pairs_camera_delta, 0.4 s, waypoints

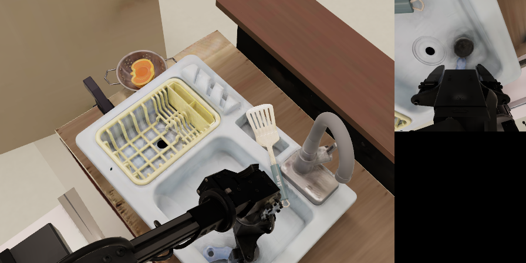R 52 160 663, -14 57 81, 16 82 -55, 52. Camera 746, 0 -48 -88

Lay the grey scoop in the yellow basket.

position x=-2 y=+4 z=+1 rotation rx=-0.1 ry=-0.1 rz=+0.8 grip=+1
